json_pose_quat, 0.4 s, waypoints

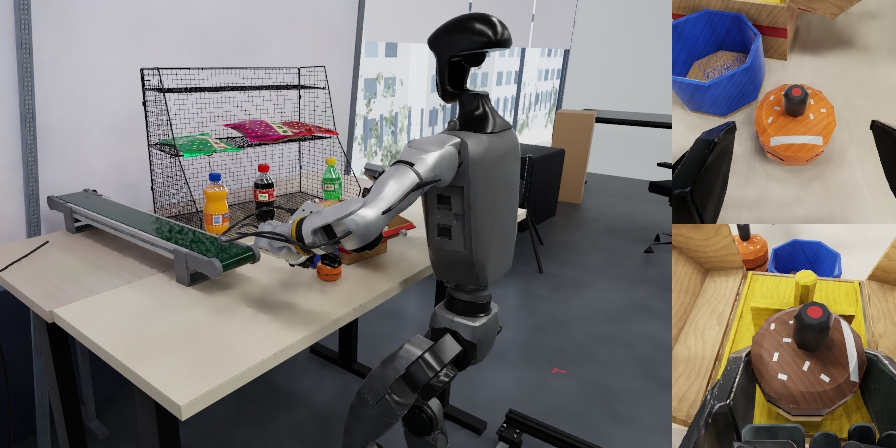R 256 -28 78, 6 86 -50, 100 -6 2, 50. L 208 169 52, 4 -86 -50, -100 -5 0, 69. Camera -401 902 443, 59 -75 -32, -78 -62 1
{"right": {"position": [0.256, -0.028, 0.078], "rotation": [0.335, -0.626, -0.599, -0.369], "gripper": 0.050}, "left": {"position": [0.208, 0.169, 0.052], "rotation": [0.343, 0.627, -0.598, 0.362], "gripper": 0.069}}

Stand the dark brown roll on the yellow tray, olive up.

{"right": {"position": [0.254, -0.029, 0.069], "rotation": [0.337, -0.627, -0.599, -0.367], "gripper": 0.007}, "left": {"rotation": [0.342, 0.627, -0.598, 0.363], "gripper": 0.070}}
